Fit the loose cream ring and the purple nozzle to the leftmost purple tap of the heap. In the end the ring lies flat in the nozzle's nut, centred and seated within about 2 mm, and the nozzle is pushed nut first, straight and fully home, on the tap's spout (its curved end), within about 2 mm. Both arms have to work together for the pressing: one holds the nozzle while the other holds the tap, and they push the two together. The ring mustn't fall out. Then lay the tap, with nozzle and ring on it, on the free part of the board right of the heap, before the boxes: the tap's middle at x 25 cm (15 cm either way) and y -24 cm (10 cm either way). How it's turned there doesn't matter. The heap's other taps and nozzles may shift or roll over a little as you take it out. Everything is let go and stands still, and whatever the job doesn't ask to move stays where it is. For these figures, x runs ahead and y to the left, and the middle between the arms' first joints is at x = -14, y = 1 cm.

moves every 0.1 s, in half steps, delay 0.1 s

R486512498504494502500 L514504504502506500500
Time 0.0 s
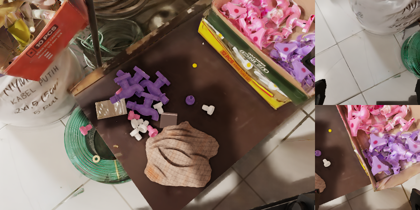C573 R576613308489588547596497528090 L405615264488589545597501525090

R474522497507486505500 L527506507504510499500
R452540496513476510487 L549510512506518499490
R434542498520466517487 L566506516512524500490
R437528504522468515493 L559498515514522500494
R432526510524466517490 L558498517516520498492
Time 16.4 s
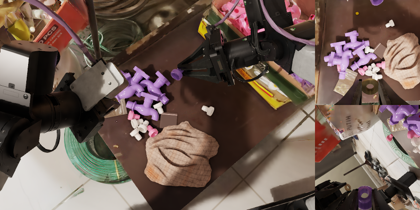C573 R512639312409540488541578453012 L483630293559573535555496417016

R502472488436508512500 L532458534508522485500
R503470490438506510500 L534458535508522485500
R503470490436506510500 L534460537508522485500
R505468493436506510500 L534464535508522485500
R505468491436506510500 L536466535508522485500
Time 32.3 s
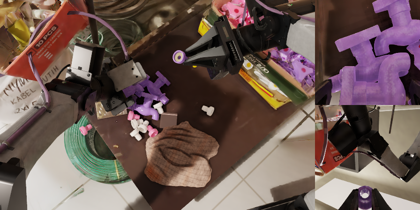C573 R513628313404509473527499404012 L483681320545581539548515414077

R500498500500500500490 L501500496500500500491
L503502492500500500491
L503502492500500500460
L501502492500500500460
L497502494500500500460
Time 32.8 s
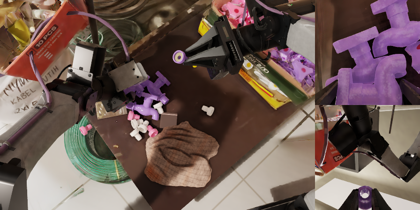C573 R513628313404509473527499404012 L484681320545581539547515413057

L497502494500500500460
L497502494500500500460
L497502494
L497500496
L492478497504498499490
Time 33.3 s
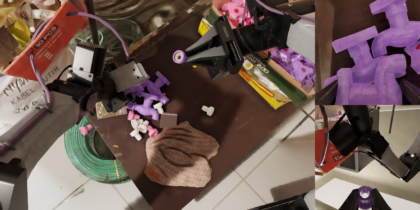C573 R513628313404509473527499404012 L484682320545580539547516413057

R498500500 L488454498508498497490
L486424498517494496490
R496500499 L487394506527492497490
R496502499 L488374513535492496490
R496506498 L492368515545486498490
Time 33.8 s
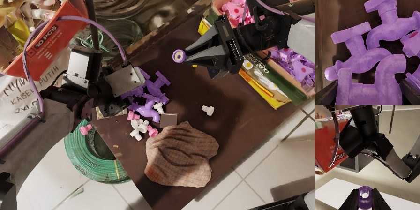C573 R512627313404509473527499404012 L482672316544577546549522416057

R496504499 L493376507550480500490
R496504499498498500490 L494388499554474503490
R494504499 L502390500558472505490
R494504499 L501388506560470506490
R494504503 L497386510562468504490
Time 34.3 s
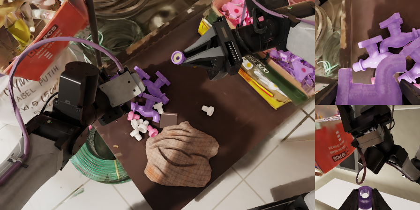C573 R512628312404509472528498404012 L482660311535567566554543428057

R494504503 L491384509564466504490
R494504503500498500490 L489384505564464504490
R494504501 L490382503566464502490
R494504501 L490378501566464502490
R494504503 L488376498568464503490
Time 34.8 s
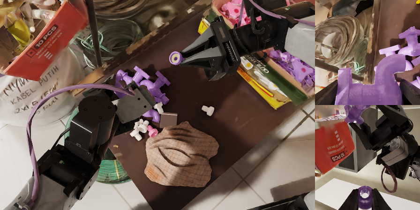C573 R511627312405509471529498404012 L483648306518544588558568454057

R494504503 L488372497568464503490
R494504503500498500490 L492372497568464501490
R494506501 L495372495568464501490
R496506501 L504380501565466498490
R496506503 L507402505555468497490
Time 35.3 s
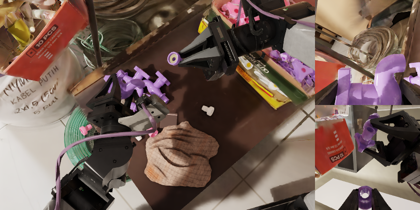C573 R510627312405509470530498404012 L486634304505515599557581485057

R496506503 L509424509545472498490
R496506503 L503430508535478494490
R496506503500498500490 L505426511533482492490
R498506504 L507430509530486490490
R498506504 L511442509525488491490
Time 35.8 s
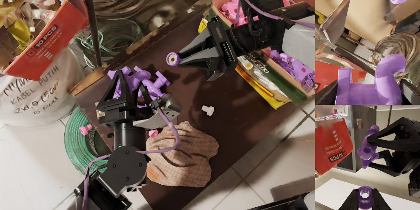C573 R510627312405509470530499405012 L489629305494498600554584505057

R498508502 L513450508521490491490
R498506500 L513452508521490491490
R498504500 L513454508521492491490
L511458507517494492490
L505462505515494492490
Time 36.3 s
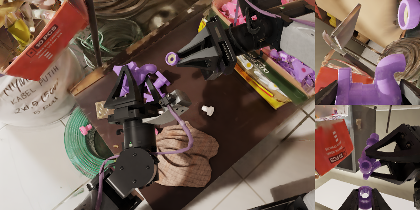C573 R509628312405509469531498405012 L492626306491492599553584512057

L501464504513496492490
L501468504511496489490
L501472504509498491490
L503474504509498491490
L502478502507498493490
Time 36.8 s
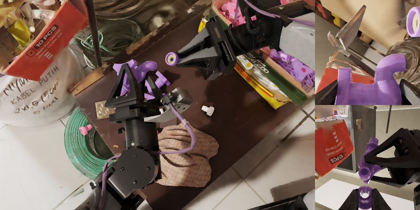C573 R509628312405509469531498405012 L492623306489488599554582516057

L502488502505498495490
L500496500
hold
hold
hold
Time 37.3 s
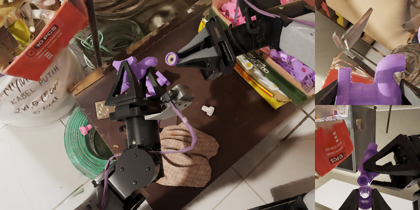C573 R509628312405509469531498405012 L492621307488486598556581518057

L510500501498502500490
L520498504498504498490
L518498504
L519504506496502498490
L517508506494502499490
L519510506494502497490
L520508504492504497490
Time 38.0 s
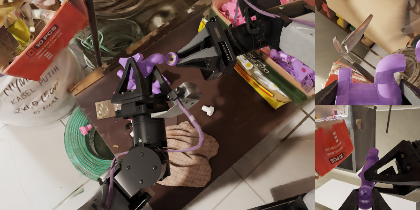C573 R509628312405509469531498405012 L496620307489486598559579518057

L517510506492502497490
L519510506492502499490
L513510506494502499490
L508514503
L504514502
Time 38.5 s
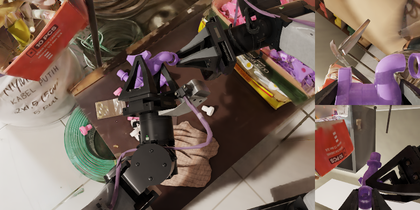C573 R509628312405509469531498405012 L498619308490487599560578516057

L502514502
L502512502
L502512502
L502510502
L502508502
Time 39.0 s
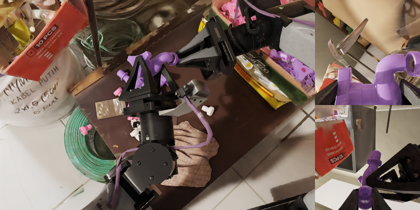C573 R509628312405509469531498405012 L498620308490489599560579515057

L502504502
hold
hold
L502504502
L504506502
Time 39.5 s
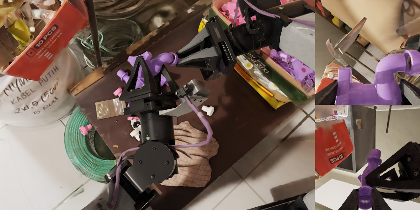C573 R509628312405509469531498405012 L499621308490489599560579515057

L504506502
L502502500
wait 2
R500498500
L502504500
R498496500 L502506500
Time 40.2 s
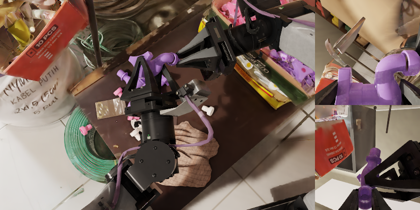C573 R509628312405509469531498405012 L499621308490489599560579514057

R498496500 L504506501
R496494499500498500490 L504506501
R496490499 L504506499
R496488499 L506504499
R496488499 L504504501
